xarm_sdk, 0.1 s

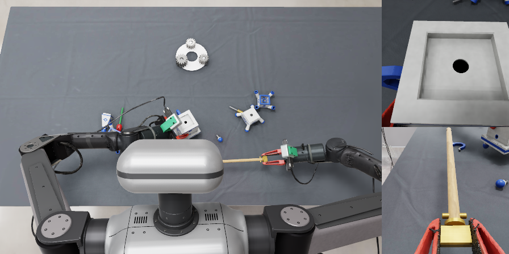R 243 -310 92, -2 94 -35, 100 2 -2, 24. L 374 -1 78, 38 -71 -60, -88 -48 1, 70. Camera 30 -19 1142, 31 -2 -95, -3 -100 1
right.set_servo_cartesian([242.9, -310.0, 91.5, -177.2, -69.7, 88.5])
right.set_gripper_position(205)
left.set_servo_cartesian([373.5, -1.5, 78.5, 178.9, -53.3, -60.5])
left.set_gripper_position(606)

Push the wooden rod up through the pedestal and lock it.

right.set_servo_cartesian([244.7, -311.9, 98.4, -179.3, -69.2, 90.3])
right.set_gripper_position(0)
left.set_servo_cartesian([374.0, -5.0, 88.0, 179.9, -55.0, -62.3])
left.set_gripper_position(245)
